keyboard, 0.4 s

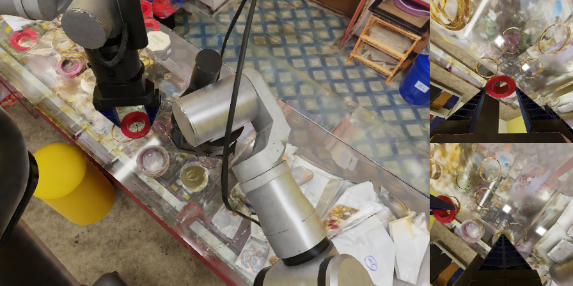R -35 633 301, -17 95 28, 98 20 -9, 1. L -180 627 375, 1 99 -11, 100 0 8, 69. Camera 697, 0 89 46, 100 0 0

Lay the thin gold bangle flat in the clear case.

R> a27 f1 s28 e4 j6 x1 L> x10
